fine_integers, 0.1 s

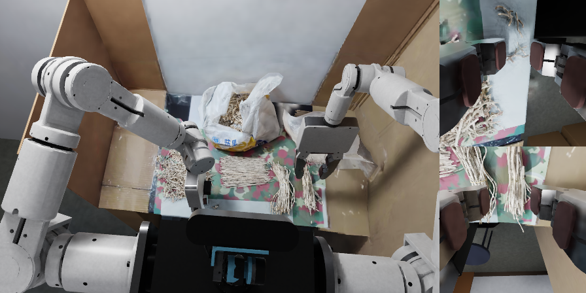R 359 -271 132, -23 -4 -97, 1 -100 4, 69. L 231 95 19, -23 -9 -97, -97 2 23, 45. Camera -27 34 1266, 38 1 -93, 8 -100 2
35869,-27061,13168,30780,133,-3609,6868,23098,9539,1865,20437,-20646,-1471,4462

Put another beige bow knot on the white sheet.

35860,-27073,13167,30771,143,-3617,6968,23084,9541,1857,20434,-20647,-1471,4923
